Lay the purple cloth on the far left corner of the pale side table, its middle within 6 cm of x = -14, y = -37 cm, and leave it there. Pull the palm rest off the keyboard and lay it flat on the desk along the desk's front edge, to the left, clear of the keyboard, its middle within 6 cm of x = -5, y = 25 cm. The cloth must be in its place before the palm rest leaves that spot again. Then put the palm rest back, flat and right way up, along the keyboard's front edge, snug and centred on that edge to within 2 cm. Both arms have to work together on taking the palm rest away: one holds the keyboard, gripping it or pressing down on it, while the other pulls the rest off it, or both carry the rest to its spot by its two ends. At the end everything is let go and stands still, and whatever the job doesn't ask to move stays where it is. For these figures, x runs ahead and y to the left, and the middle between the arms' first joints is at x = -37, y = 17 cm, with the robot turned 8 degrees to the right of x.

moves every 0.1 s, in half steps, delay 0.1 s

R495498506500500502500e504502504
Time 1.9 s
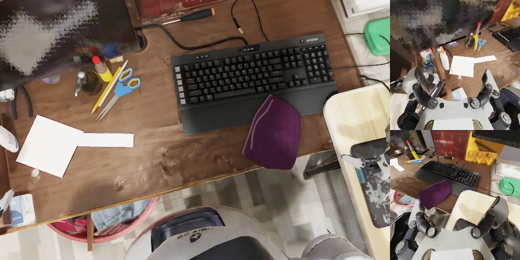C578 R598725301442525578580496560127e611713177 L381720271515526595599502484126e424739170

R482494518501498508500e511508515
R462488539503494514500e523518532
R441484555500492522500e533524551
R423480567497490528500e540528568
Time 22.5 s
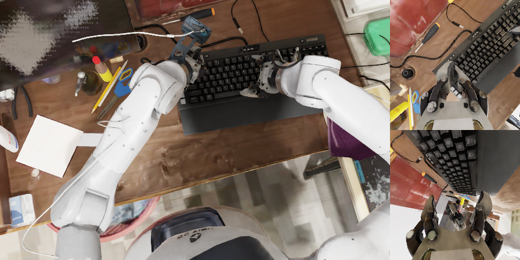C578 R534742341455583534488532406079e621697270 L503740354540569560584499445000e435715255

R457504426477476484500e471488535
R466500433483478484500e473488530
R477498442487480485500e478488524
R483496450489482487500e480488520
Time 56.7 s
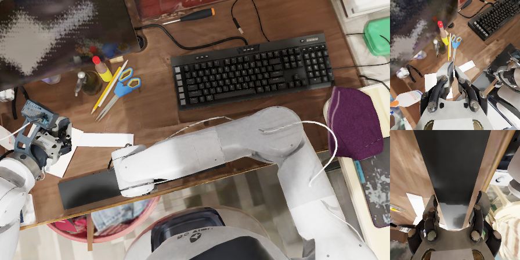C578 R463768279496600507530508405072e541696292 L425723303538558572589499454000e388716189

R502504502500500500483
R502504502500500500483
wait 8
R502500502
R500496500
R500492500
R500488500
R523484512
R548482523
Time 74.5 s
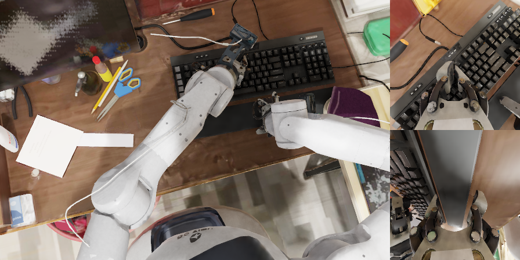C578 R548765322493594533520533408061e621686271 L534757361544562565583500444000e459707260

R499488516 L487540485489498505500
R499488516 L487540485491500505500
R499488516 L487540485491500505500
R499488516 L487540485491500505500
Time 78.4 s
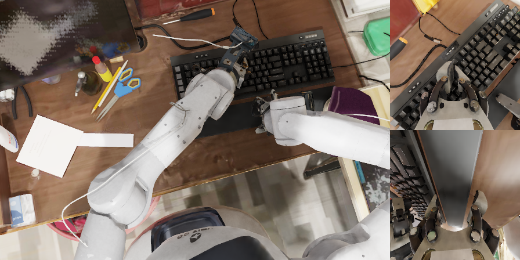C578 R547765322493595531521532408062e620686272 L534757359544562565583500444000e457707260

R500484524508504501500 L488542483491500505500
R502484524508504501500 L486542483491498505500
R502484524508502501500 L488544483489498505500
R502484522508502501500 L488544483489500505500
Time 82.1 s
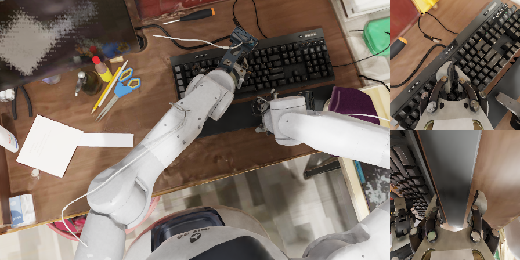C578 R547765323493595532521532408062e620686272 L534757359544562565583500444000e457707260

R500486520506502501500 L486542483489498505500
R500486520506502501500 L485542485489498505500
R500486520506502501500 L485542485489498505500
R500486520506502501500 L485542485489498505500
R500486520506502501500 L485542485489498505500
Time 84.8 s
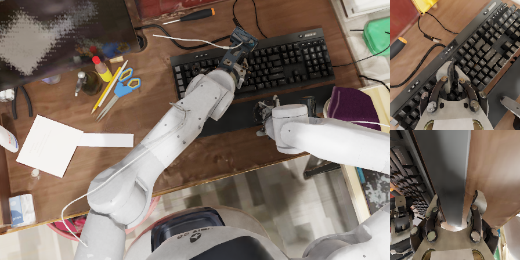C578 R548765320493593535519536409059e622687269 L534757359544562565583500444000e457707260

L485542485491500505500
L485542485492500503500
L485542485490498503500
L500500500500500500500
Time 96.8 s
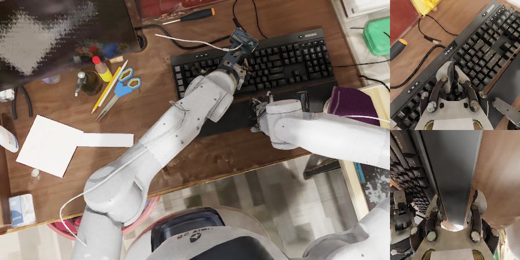C578 R544764323491593535522537409059e619686273 L535757359545560566582500443000e455706261

R507498507 L491526491494498503500
R506500505 L491524491496498504500
L491524491
L491526491
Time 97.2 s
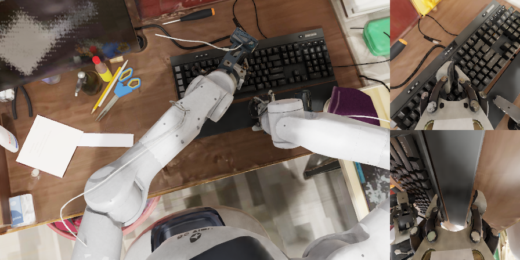C578 R545764324491593536521537410059e619686272 L535757359545560566582500443000e455706261

L491526491494500501500
L491524491494500501500
L491524491494498503500
L491526491496498504500
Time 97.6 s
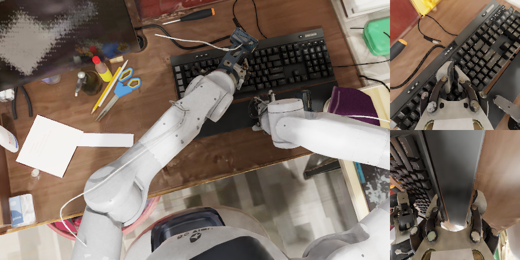C578 R545764324491593536521537410059e619686272 L535757359545560566582500443000e455706261

L491526491
L491524491
L491524491494500501500
L491526491494500501500
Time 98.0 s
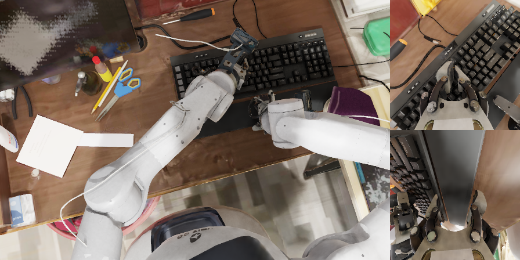C578 R545764324491593536521537410059e620686272 L535757359545560566582500443000e455706261

L491526491494498503500
L491524491496498504500
L491524491496498504500
L491526491494500501500
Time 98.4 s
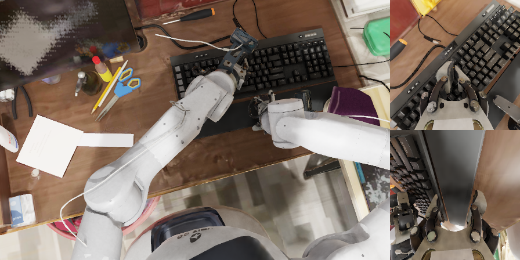C578 R545764324491593536521537410059e620686272 L535757359545560566582500443000e455706261

L491526491494500501500
L491524491494498501500
L491524491496498504500
L491526491496498504500
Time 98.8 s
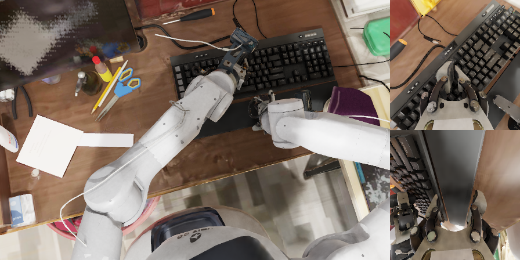C578 R545764324491593536521537410059e620686272 L535757359545560566582500443000e455706261

L491526491494500503500
L491524491494500503500
L491524491494498503500
L491526491494498501500
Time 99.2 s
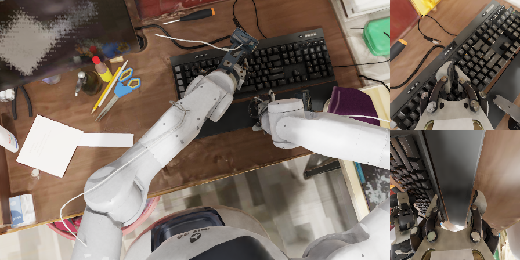C578 R545764324491593536521537410059e620686272 L535757359545560566582500443000e455706261

L491526491494498501500
R497498488500498500500 L491524491494498503500
R494496477 L491524491
R484502478 L491526491
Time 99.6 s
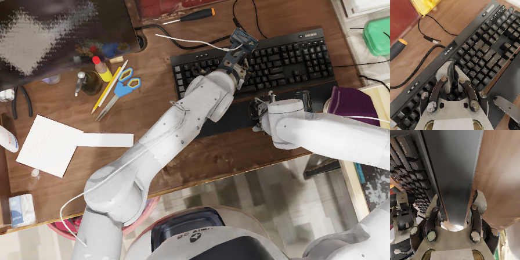C578 R545764323491593536522537410059e620686272 L535757359545560566582500443000e455706261

R477506488 L491526491
R483506492 L491524491
R488502499 L491524491
R489502505 L491526491
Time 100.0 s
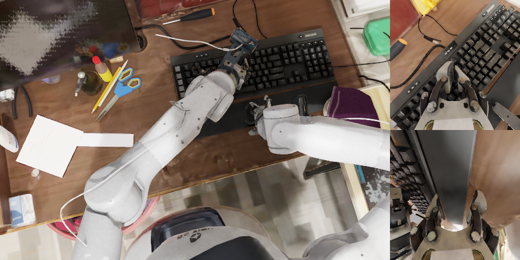C578 R542764321491593536522537410059e618686274 L535757359545560566582500443000e455706261

R489500507 L491524491
R489498505 L491524491
R489498505 L491524491
R487496507 L491524491
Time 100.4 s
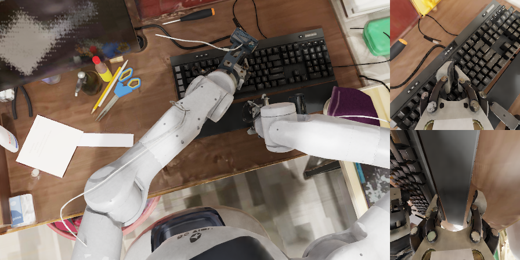C578 R541765322492593535522536410059e617686275 L535757359545560566582500443000e455706261

R487496509 L491524491
R485496509 L491526491
R485496509 L491526491
R485496507 L491526491
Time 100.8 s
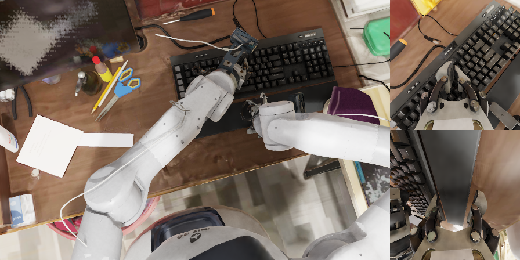C578 R541765322492593535522536409061e616686276 L535757359545560566583500444000e455706261

R485496507 L491526489
R486496505 L491526489
R487496505 L493526489
R490496503 L493526489
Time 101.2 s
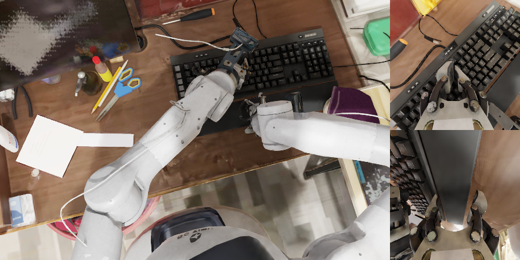C578 R539765322492593535522536409061e615685277 L535757359545560566583500444000e455706261

R490496503 L491526489
R490496503 L493526489
R490496503 L493526489
R492496503 L493526489
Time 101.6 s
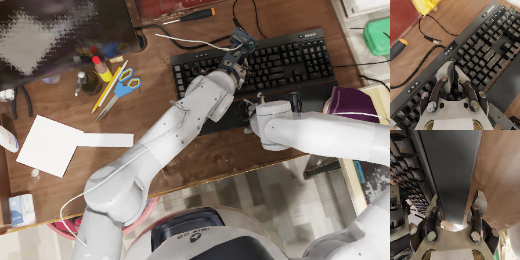C578 R539765322492593535522536409060e615685277 L535757359545560566583500444000e455706261

R494496503 L493526489
R494496503 L493526489
R494496503 L493526489
R494496503 L493526489
R494496503 L493526489
R494496503 L493526489
R496496504 L491530487
R497494506 L489536487
R497494512 L489540485
R497492516 L488544483
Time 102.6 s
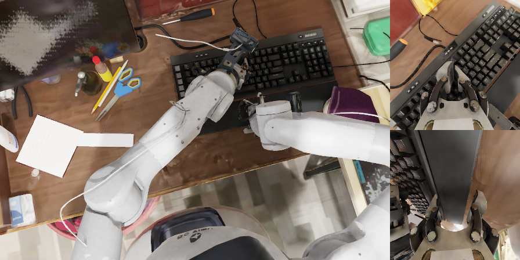C578 R539765322491593535523536409060e615685277 L535757359545560566583500444000e455706261

R496490522 L488544481494500503500
R496488526 L490544479494500503500
R497486530 L490546479492500503500
R497484532 L490546477489500505500
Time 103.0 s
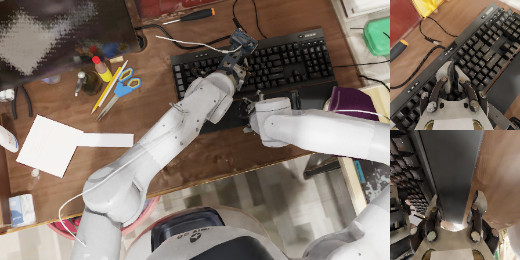C578 R538765323491594533523534409061e614685278 L535757359545558567583501444000e454707261

R497482536506502503500 L490546475489500505500
R496480540508502503500 L490546473489500505500
R499480536508502501500 L490546473489500505500
R499480532510502501500 L490548473489500505500
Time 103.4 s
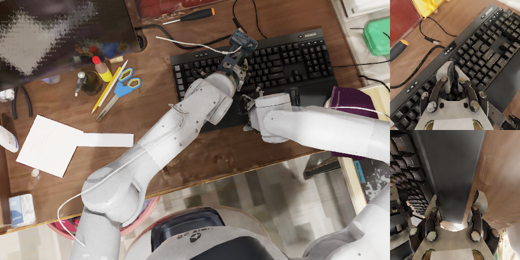C578 R538765324490595531524532408063e614685278 L535757359546558568583501444000e453707261

R500482522510504501500 L490542477489500505500
R500484516510504501500 L492538481489500505500
R501486510510502501500 L492536483489500505500
R501486510508502501500 L492536483489500505500
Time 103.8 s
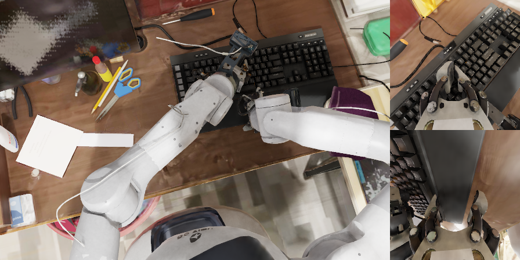C578 R538765324491594532523534409062e614685278 L535757358546558568583501444000e453707261

R501490508506502501500 L491532485489500505500
R502492504 L493530485489500505500
R502492500 L493528487491500505500
R502496498 L493526489492500503500
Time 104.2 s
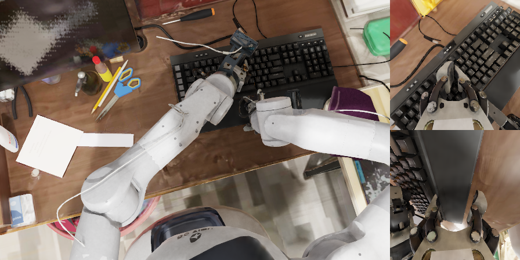C578 R539764324491593535523536409060e615685277 L535757358545559567583501444000e453707261

R499498492 L493524489492500503500
R497500492 L493522489494500503500
R499500494 L493522489494500503500
L493524489494498503500e498496502
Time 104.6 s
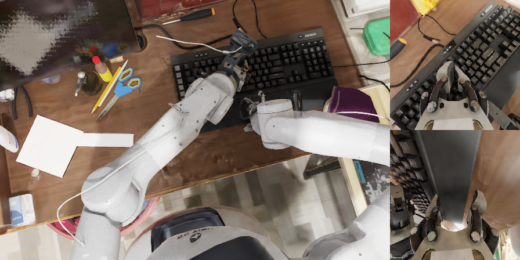C578 R539764323491593536522537410059e615685277 L535757358545560566582500443000e453706261

L493524489494498503500
L493522491496500504500
L493522491
L493522491496500504500
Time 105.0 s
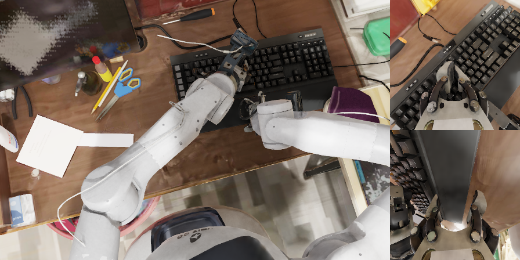C578 R539764323491593536522537410059e615685277 L535757358545560566583500444000e453705262

L493522491496500504500
L493522491
R502500500 L493528489
R504502500 L491534487
R504504500 L489538485494500503500
R504504498 L488544483494500503500
R502502502 L486548481494500503500
R500502504 L486554481492500503500
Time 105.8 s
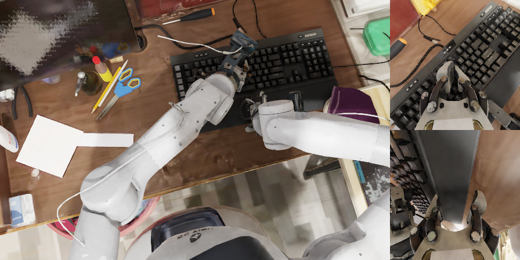C578 R540764323491593536522537410059e616686276 L535757358545559567582500443000e453706261

R497498510 L486554479491500505500
R497496514 L486554479489498505500
R496492518 L484554476489498505500
R496490522 L484554476489498505500
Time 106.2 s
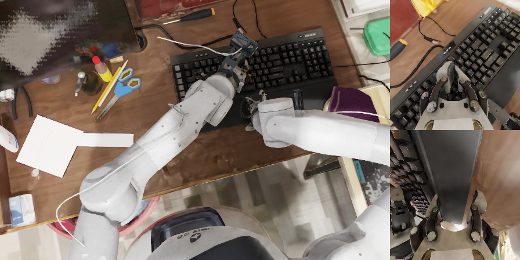C578 R540765324491593535523536409059e615685277 L535757358546558568582501443000e452706261

R495486528 L486554475489500507500
R495484532 L486554475487500507500
R495482536506502503500 L487554473487500507500
R494478542508502503500 L487554473487500507500
